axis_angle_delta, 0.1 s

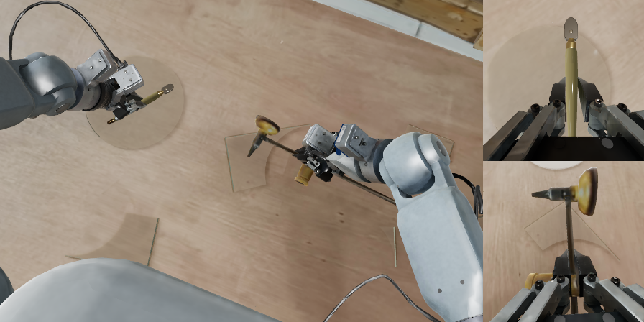R 418 8 120, 5 59 -80, 100 -7 1, 7. L 416 356 70, 35 -26 -90, -59 -81 0, 14. Camera 111 4 1199, 23 9 -97, 37 -93 0

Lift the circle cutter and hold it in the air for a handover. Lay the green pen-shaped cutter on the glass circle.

right position: -0.1 -0.1 -0.2; rotation: -0.39 0.92 -0.06 0.3; gripper: 0.0
left position: 0.4 3.6 -2.5; rotation: 0.53 0.23 0.82 1.6; gripper: 0.0
